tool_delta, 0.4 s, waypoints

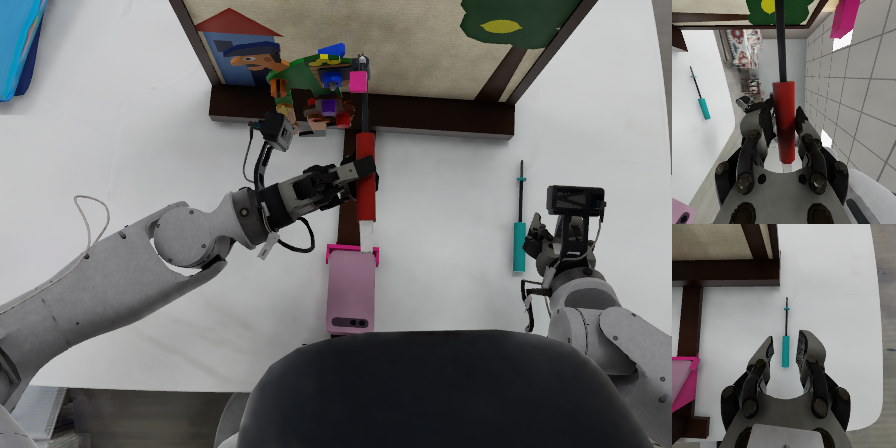R 323 920 163, 2 68 74, 100 2 -5, 32. L 40 768 204, 92 -14 36, -13 -99 -3, 26. Camera 1072, 0 99 17, 100 0 0

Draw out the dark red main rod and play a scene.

R500500500500500500501 L518502514499502500474
